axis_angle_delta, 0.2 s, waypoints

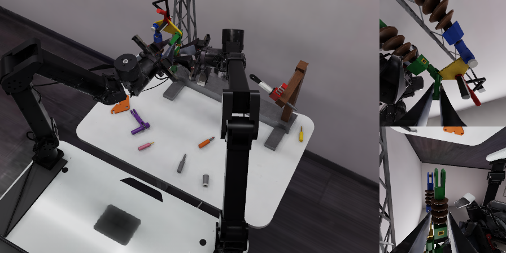R 404 82 276, -19 96 -20, -98 -20 -5, 30. L 382 84 347, 99 -10 10, 1 77 63, 12. Camera -399 -397 1233, 51 27 -82, 48 -88 0

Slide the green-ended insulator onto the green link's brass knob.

right position: 0.0 0.0 0.3; rotation: 0.55 -0.79 0.28 0.5; gripper: 0.0
left position: 0.0 0.0 0.0; gripper: 0.0
